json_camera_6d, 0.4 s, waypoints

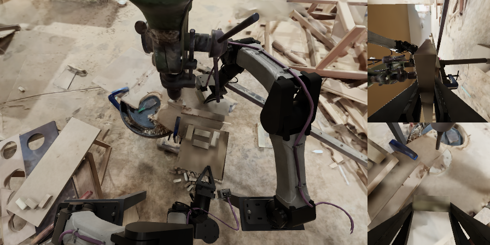R 84 -118 649, -57 48 67, -37 -88 31, 62. L 88 176 560, 24 -89 38, -3 39 92, 18. Camera 612, 1 -35 -94
{"right": {"position": [0.084, -0.118, 0.649], "rotation": [-0.736, 0.074, -0.673, -0.371, -0.875, 0.310], "gripper": 0.062}, "left": {"position": [0.088, 0.176, 0.560], "rotation": [0.970, 0.233, -0.069, -0.027, 0.385, 0.922], "gripper": 0.018}}

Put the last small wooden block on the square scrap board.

{"right": {"position": [0.144, -0.117, 0.634], "rotation": [-0.719, -0.055, -0.693, -0.229, -0.922, 0.312], "gripper": 0.021}, "left": {"position": [0.088, 0.176, 0.560], "rotation": [0.970, 0.233, -0.069, -0.027, 0.385, 0.922], "gripper": 0.000}}
